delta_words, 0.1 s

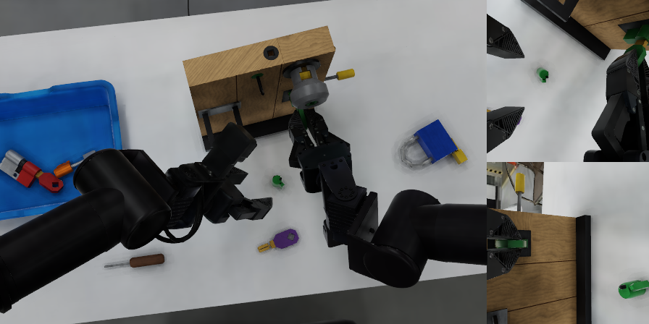R 104 1026 307, -21 59 78, -97 0 -26, 10. L 19 1066 184, 49 85 18, 65 -22 -73, 61. Camera 1178, 0 98 22, 100 0 0

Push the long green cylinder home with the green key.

R right 0 tipaway 0 open 18 L right 0 open 1
